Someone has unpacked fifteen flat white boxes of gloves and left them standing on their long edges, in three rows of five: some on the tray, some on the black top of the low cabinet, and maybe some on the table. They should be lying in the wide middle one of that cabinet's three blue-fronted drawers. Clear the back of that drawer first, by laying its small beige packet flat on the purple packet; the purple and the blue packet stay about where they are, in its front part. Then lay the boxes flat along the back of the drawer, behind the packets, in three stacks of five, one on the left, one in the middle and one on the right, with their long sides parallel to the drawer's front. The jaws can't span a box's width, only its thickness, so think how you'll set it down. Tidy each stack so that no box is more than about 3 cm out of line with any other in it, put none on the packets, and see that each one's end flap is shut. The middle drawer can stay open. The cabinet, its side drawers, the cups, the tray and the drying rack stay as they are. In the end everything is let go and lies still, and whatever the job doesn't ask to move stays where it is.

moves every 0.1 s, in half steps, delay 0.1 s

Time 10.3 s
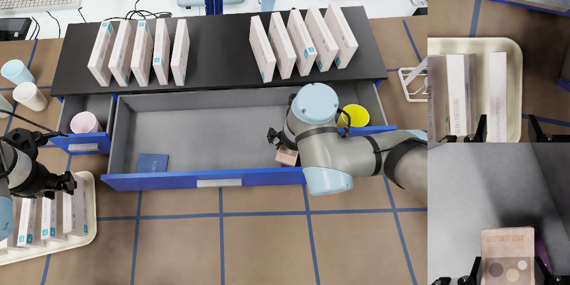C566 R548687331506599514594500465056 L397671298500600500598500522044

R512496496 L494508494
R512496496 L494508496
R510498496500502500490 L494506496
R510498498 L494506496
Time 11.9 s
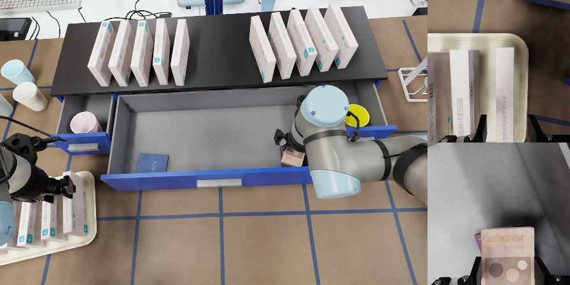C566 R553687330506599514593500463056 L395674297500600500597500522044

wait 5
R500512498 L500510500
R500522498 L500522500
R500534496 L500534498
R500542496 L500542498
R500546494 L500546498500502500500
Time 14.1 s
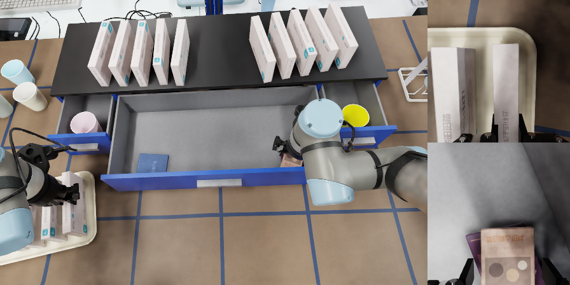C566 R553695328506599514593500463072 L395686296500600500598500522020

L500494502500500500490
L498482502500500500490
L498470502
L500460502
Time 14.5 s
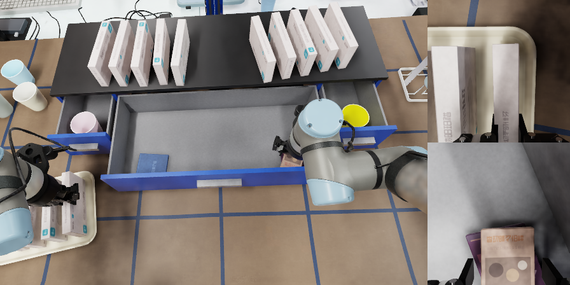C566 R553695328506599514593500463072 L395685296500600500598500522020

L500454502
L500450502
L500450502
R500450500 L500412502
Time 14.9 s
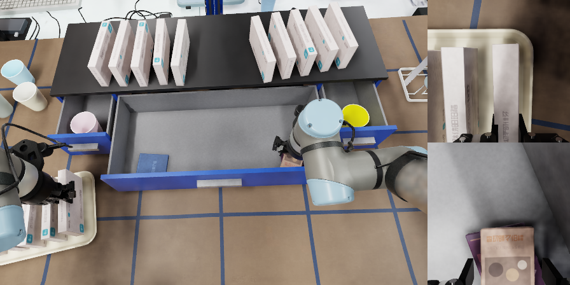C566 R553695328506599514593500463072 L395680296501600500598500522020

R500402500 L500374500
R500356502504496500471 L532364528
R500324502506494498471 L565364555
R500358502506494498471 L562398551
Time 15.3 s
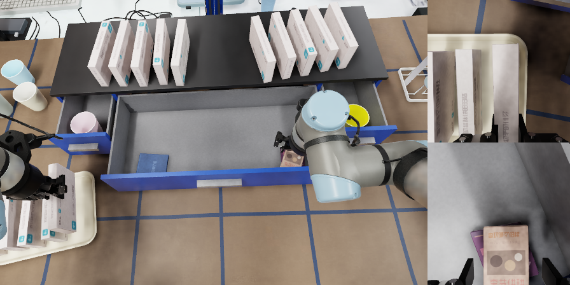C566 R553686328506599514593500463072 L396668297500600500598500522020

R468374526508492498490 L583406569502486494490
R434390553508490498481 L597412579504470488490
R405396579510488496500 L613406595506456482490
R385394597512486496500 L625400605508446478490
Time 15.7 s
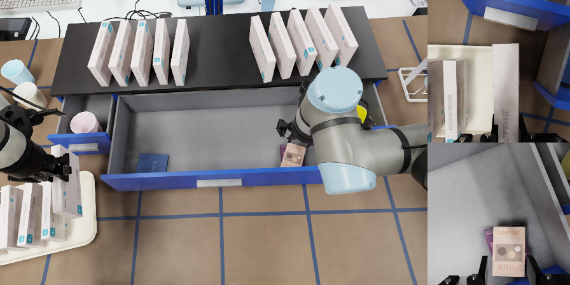C566 R550670331506598518594500466043 L405656305502600501596498527020

R407420577508490496500 L599422583508456482490
R401420581508490498500 L603420585508454480490
R397418585508490498500 L605416587510452480490
R387410595510488498500 L615408597514446478490
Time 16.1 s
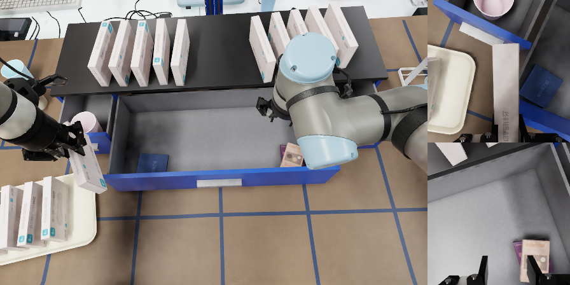C566 R538658342507597522596500471043 L418645316510599505588489546020

R409430577508490498500 L593426579512458484490
R403426581510490498500 L599422583512454482490
R399422585510490498500 L605418589514452484490
R387412595510488496500 L615408599516446482490
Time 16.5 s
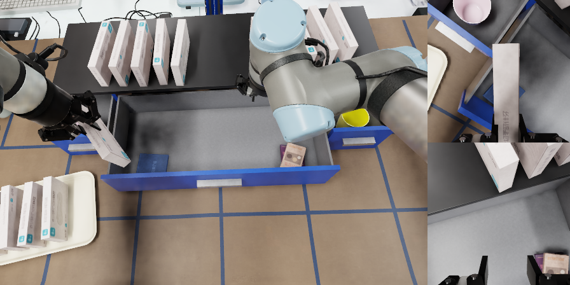C566 R526649352507596526597500475043 L430636326516598513576480562020

R409430577508490498500 L593426579514458486490
R427450561506492498500 L571458557512466488490
R444472545504494498500 L544492536510474490490
R454486536 L528516522510478492490
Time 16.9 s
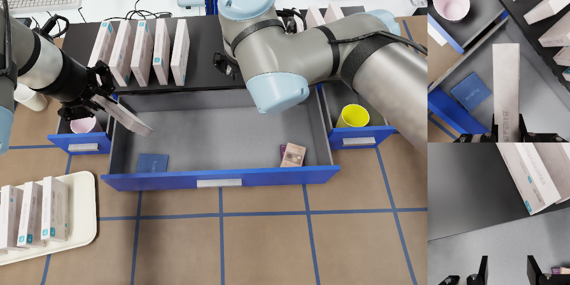C566 R515640361506595530598500479043 L441627336518596522562472573020

R458494534504496500500 L520532516508478494490
R460498532 L516542512508478494490
R462500532 L514544510508480494490
R462500532504498500500 L512548508508480496490
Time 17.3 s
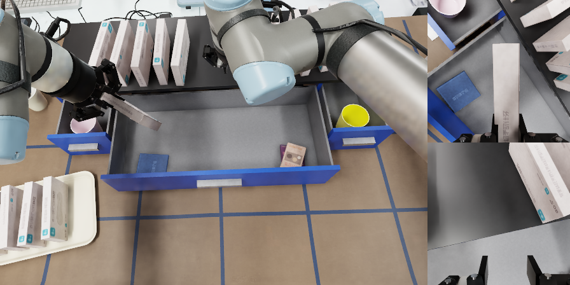C566 R510638365506595531598500481043 L443630339519594527554467578020

R462500532 L512548508508480496490
R462502532504496498500 L512550508508480496490
R462502532 L512550508508480496490
R462502530 L512550508508480496490
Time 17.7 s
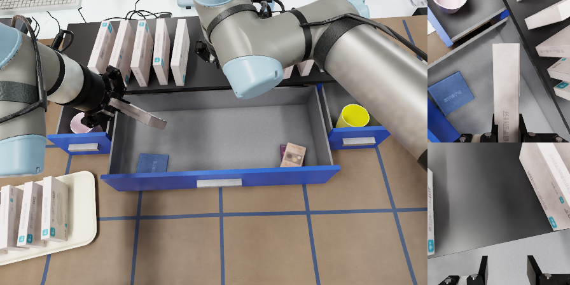C566 R506638369506594533598500482043 L444635340518593532546464581020

R464502530502496498500 L512548508508480496490
R464502530 L512548508508480496490
R464502530502496500500 L512548508508480496490
R462502530 L512548508508480496490
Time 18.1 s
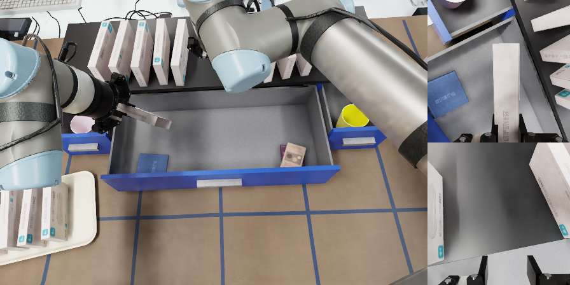C566 R501638373506594534599500483043 L446641341517592536538460583020

R462502530504496500500 L512548508508480496490
R462502530 L512548508508480496490
R462502530 L510548508508480496490
R462502532504496500500 L510548510508480498490
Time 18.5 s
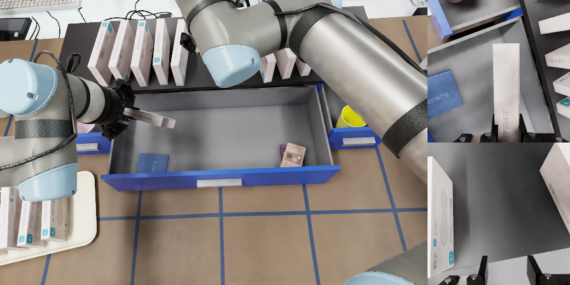C566 R497638376505594535599500485043 L447647342515590541530457585020

R462502532 L510548510510480498490
R462502532504496498500 L510548510510480498490
R462502532 L510548510510480498490
R462502530 L510548510510480498490
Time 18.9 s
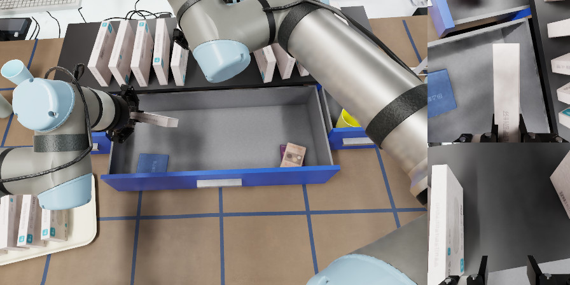C566 R493638380505593536599500486043 L448653343512588545522453585020

R462502530502496500500 L510548510508480498490
R462502530 L508546514508480498490
R462502530502496500500 L506546518508480498490
R462502530 L506546520510480500490
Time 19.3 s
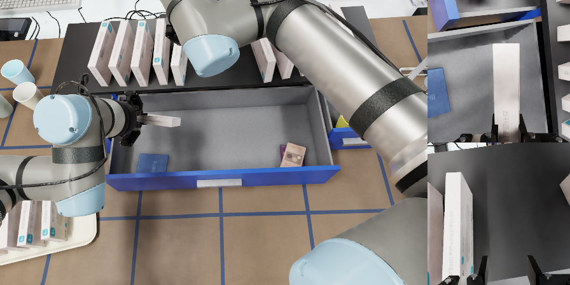C566 R488637384505593537599500487043 L448658345509586549515450585020

R462502530504496500500 L504544522510480500490
R462502530 L504544522510480500490
R464502530 L504542522510480500490
R472504522 L504534516506484500490
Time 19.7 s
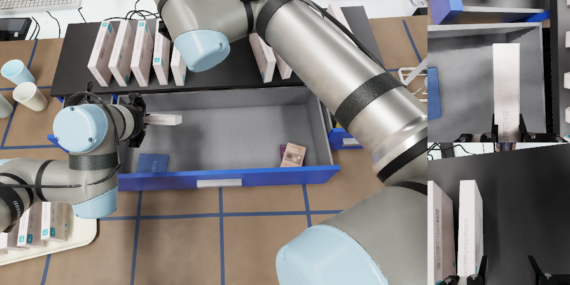C566 R484637387504592539599500489043 L449663348504584553507446584020

R474504522502498498500 L502530516504488500490
R474504520 L502528516504492500490
R474504520502496498500 L502528516502494500490
R474502520 L502526518
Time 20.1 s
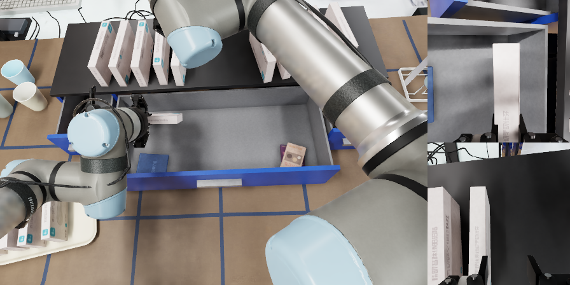C566 R481637390504592539599500490043 L449667350501583555502444583020

R476502518 L502524518502496500490
R478502518 L502522518
R480504516502498500500 L502520516502496500490
R482504514 L502518514
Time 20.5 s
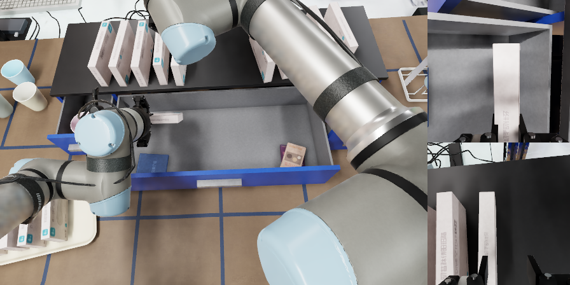C566 R478637393504592540600500491043 L449671352500583556501444583020

R482504512 L502516512
R484504512 L502514512
R486504512 L502512510502498500490
R488504510 L502512510
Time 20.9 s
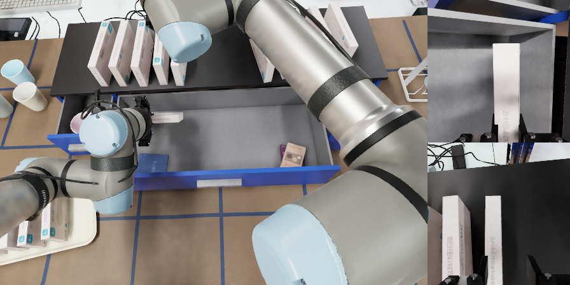C566 R476637394504591541600500491043 L449673353500583556499444583020

R488504508 L502510508
R490504506 L502508506
R492504506502498500500 L502506506
R492504506 L502506506
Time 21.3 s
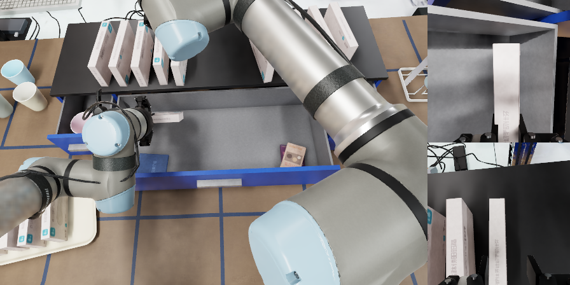C566 R475637395504591541600500491043 L449674354499582557499443582020

R492504506 L502506506
R492504506 L502506506
R492504506 L502506506
R492504506 L502506506
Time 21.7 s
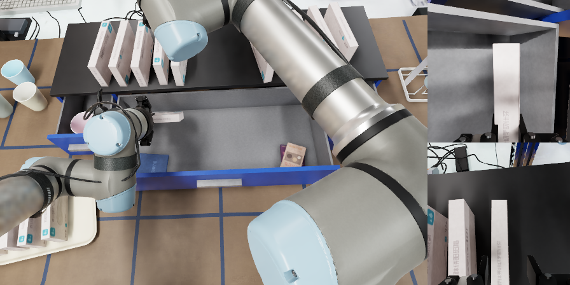C566 R474637396503591542600500492043 L449675355499582557499443582020

R492504506 L502506506
R492504506 L502506506
R492504506 L502506506
R492504506 L502506506
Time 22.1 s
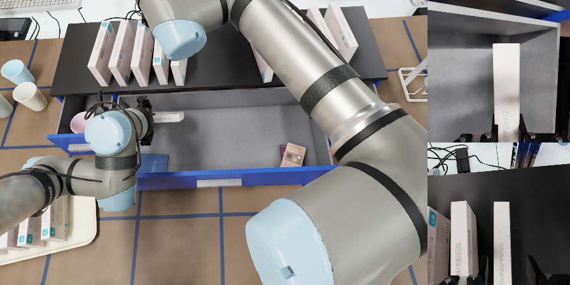C566 R474637396503591542600500492043 L449676355499582557499443582020

R492504506 L502506506
R492504504 L502504506
R494504504 L502504504
R496504502 L502502504
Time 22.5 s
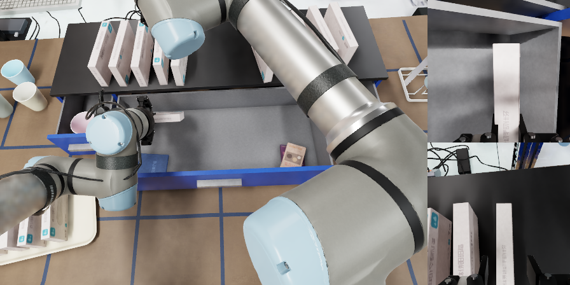C566 R473637397503591542600500492043 L449677356499582557499443582020

R496504502
R498504500
R498504500
R498504500
hold
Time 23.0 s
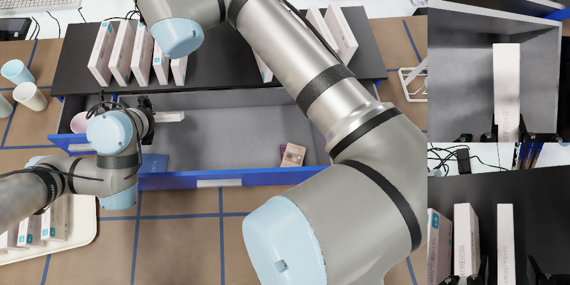C566 R473637397503591542600500492043 L449677356499582557499443582020

hold
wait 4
R500512500 L500508506
R500524500 L498518514
R500536500 L498526522
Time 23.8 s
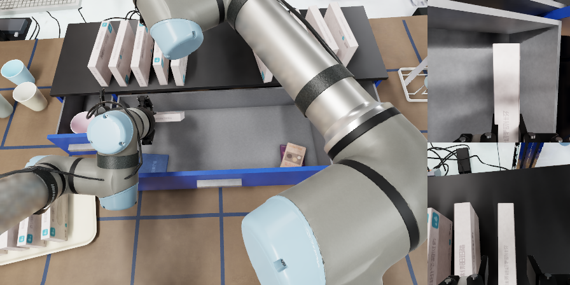C566 R472638397503591542600500492043 L449677356499582557499443582020

R502544500 L498532526
R502548502 L498536528
R502550502 L498538530
R502540502 L498528524
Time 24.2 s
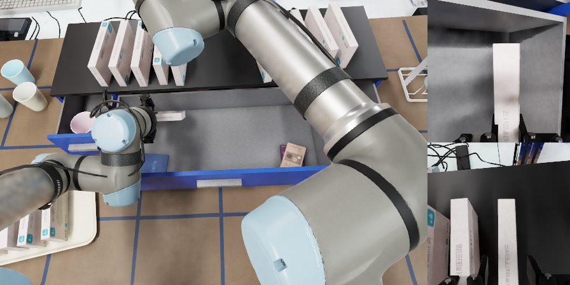C566 R472642397503591542600500492043 L449680359499582557499443582020

R502540502 L498520516
R502542500 L498512510
R502532500 L498506506
R502522500500500500467 L498502502500498500536
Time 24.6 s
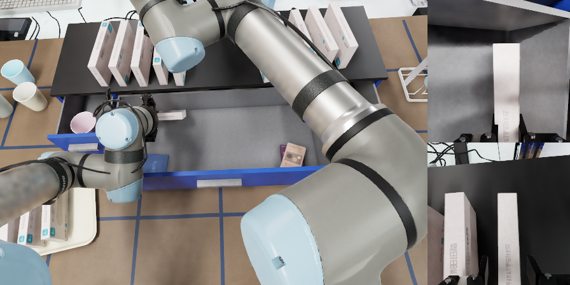C566 R472647397503591542600500492043 L449683361499582557499443582020

R502510500500500500467 L498502500500498500536
R502504500500500500467 L498500500500498500536
R502500500 L498500500500500500536
R502494500500500500478 L500512496500500500527
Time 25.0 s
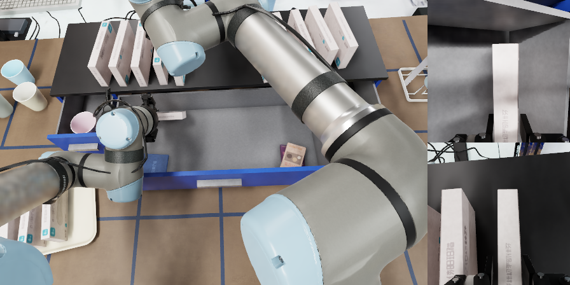C566 R472649397503591542600500492027 L449683361499582557499443582036

R502488500500500500489 L500524492500500500510
R500484500500500500489 L500534490
R500480500500500500490 L500544486
R500476502 L500546486
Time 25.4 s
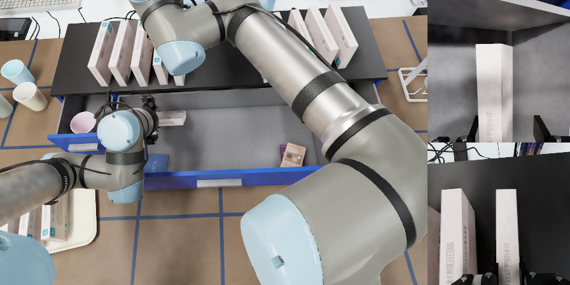C566 R473648397503591542600500492021 L449685361499582557499443582055

R500476502 L502548484
R502478500 L502540486
R502470500 L502530478
R502464500 L502518468
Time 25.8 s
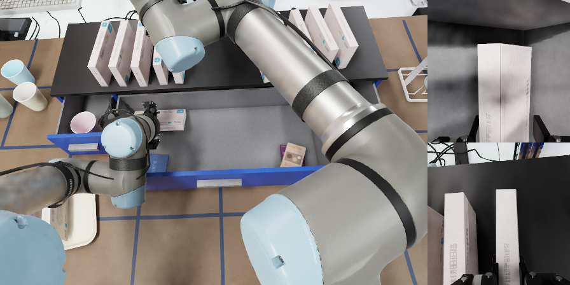C566 R472646397503591542600500492020 L449691360499582557498443582055

R502454500 L504510460
R500456500 L502504466
R500460500 L502500474
R520444464500484494490 L504458456
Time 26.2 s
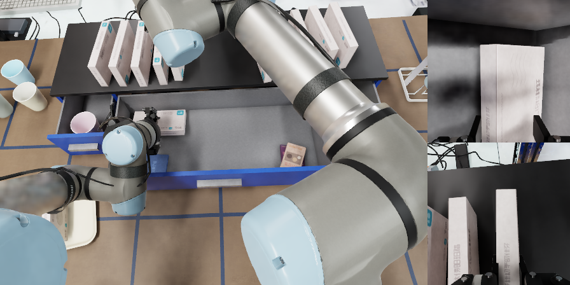C566 R473642397503591542600500492020 L449693356499582557498443582055

R539428426500468488490 L503418434
R557410391502454482490 L471396414494516500490
R571400367502444480490 L439386399486532500490
R557420393502454484490 L439414419486532500490
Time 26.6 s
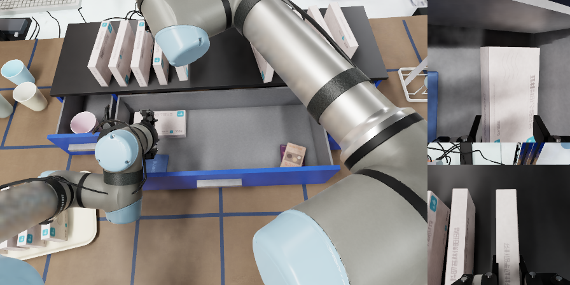C566 R476635391503591542600496503020 L448685350500582557500443582055

R561418387504452484490 L419418415482540500490
R563416381504450482490 L407418411480546502500
R569408369506444480490 L393410403478554504500
R557426395506456484490 L413428421482544504500
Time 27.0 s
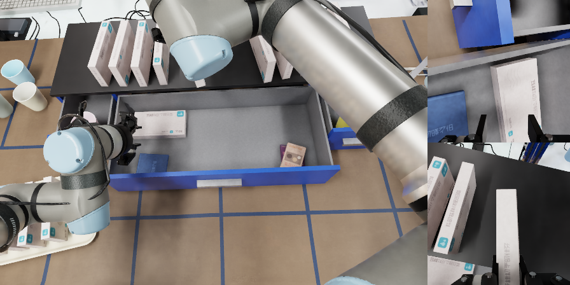C566 R483624376501590543596488524020 L438674340508587550514450585044

R559422389506452484490 L409424415482546504500
R545454418508456486490 L427448431484538504500
R533482440508456486490 L439466443486534504500
R522508462508460488490 L454482456490528502500
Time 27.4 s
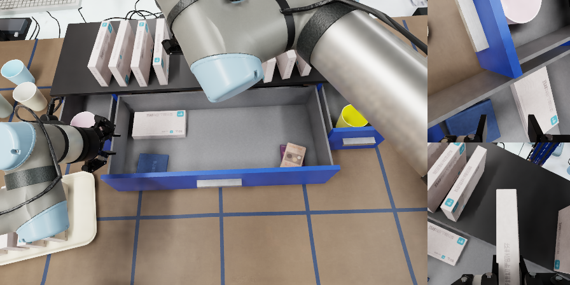C566 R490616364498589545589481542020 L427666330514590540531457585044

R514526476508460488490 L462494464490524502500
R508536484508460488490 L466500470492522502500
R506540488508462490490 L470504472492522504500
R506542490510462490490 L470506472492522504500
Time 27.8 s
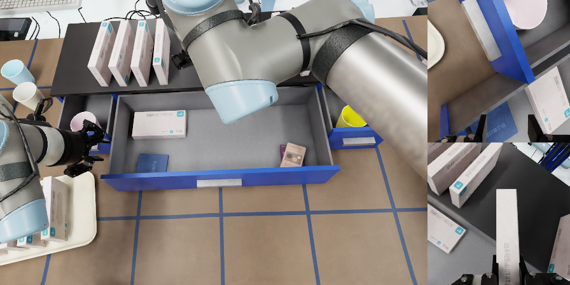C566 R492618360495588547579475556020 L422664325517592535541461583044

R506544492510462490490 L470506472492522504500
R506544492510462490490 L470506474494520504500
R504544492510462490490 L470506474494520504500
R504544492510462492490 L470506474494520504500
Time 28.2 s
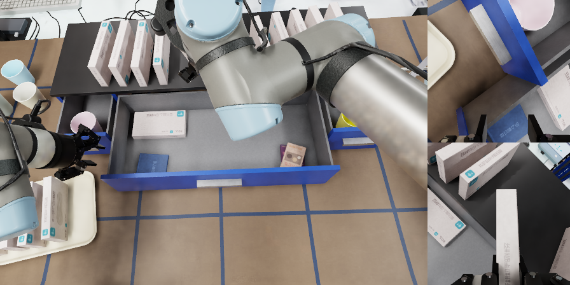C566 R492624359491587549568470566020 L418665322518594530548465580044

R504542492512462492490 L470506474494520504500
R504542492512462492490 L470506474492520504500
R504544490512462492490 L470506474492520506500
R504542490512462492490 L470506474492520506500
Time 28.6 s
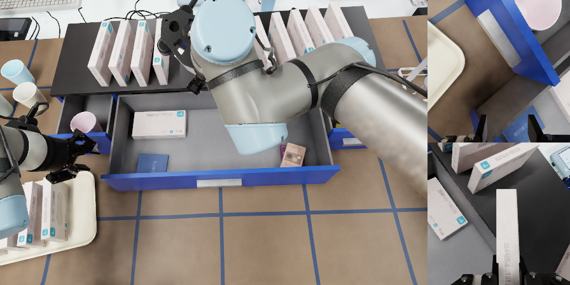C566 R493630358486585551556464575020 L414666319519595526555468577044

R504544490512462494490 L470506474494520506500
R504544492514462494490 L470508472494522506500
R506542492514462494490 L470508474494522506500
R506542492514462494490 L468508474494522506500
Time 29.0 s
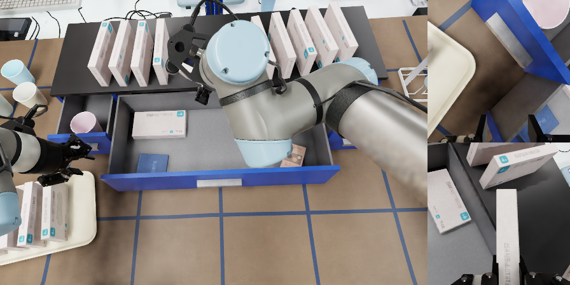C566 R493635357480583552542459581020 L411667316518596521563472573044

R504544492514462494490 L468506474494520506500
R504542490514462496490 L468506474494520506500
R504544490514462496490 L468506472494520506500
R504544490514462498490 L468506472494520506500
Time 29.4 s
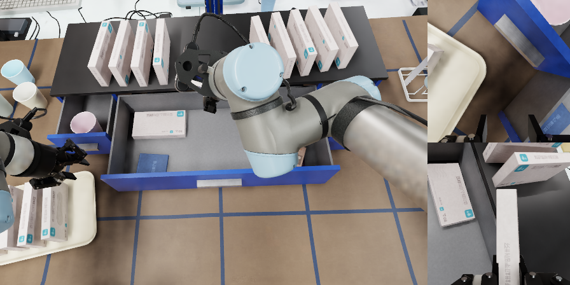C566 R494641356474580553528453584020 L407668313518597517569475568044

R504544492514462498490 L470506474494520506500
R504546492514462498490 L470506474494520506500
R504546492514462498490 L470508474494522508500
R504546490514462498490 L470508474494520508500
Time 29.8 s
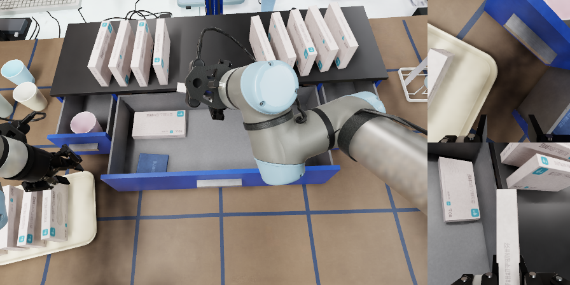C566 R494646355466578553514448585020 L403669310516598513575479562044

R504546490512470498490 L470508474494522508500
R504548490508478500490 L468506474494520508500
R504548490506484500490 L468506472496522508500
R504548492504488500490 L468506472496522508500
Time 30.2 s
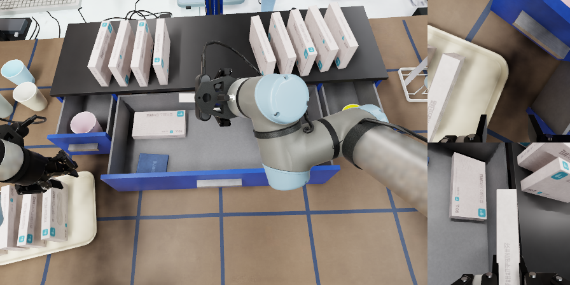C566 R494651354460575552503444583020 L399670307514599510581483556044

R506548492504492500490 L468506472496522508500
R506546492502492500490 L470508472496520506500
R506546492 L470508472494520506500
R504546494 L470510472496520506500
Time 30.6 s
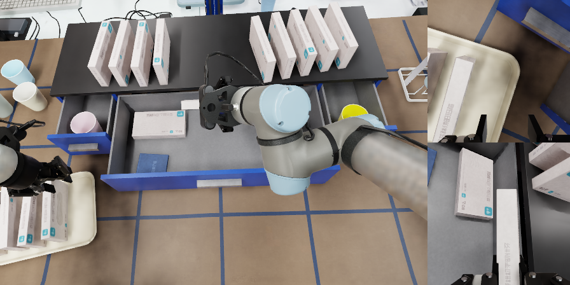C566 R495657353457575551499443582020 L395671304512599507586487549044

R504548494 L470510472496520508500
R504548496 L470510472496520508500
R504546496 L470508472496520508500
R504544496 L472508474496520508500
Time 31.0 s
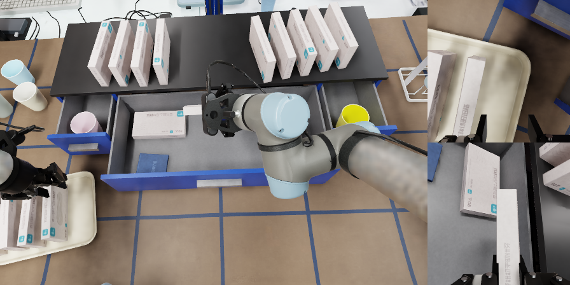C566 R495663352457575551498443582020 L391672301509599504590490542044

R504534498 L478506480496516506500
R504532502 L480506482498514506500
R502528506 L482506482498512504500
R502526508 L482506482498512504500
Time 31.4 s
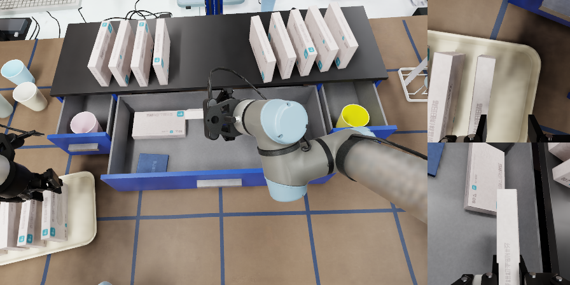C566 R496667352457575551498443582020 L388672298506600502593493536044

R502524510 L484506484498512504500
R500522510 L484506484498512504500
R500520510 L486504486498510504500
R500518510 L486504486498510504500
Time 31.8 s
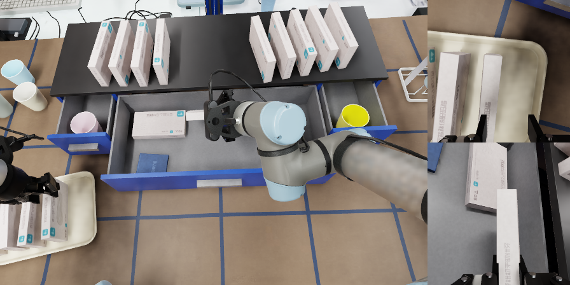C566 R496671353457575551498443582020 L386673297505600501595495531044

R500516510 L488504488498508504500
R500514510 L490504488500508504500
R500512510 L492504490500508502500
R500510508 L492502490500506502500
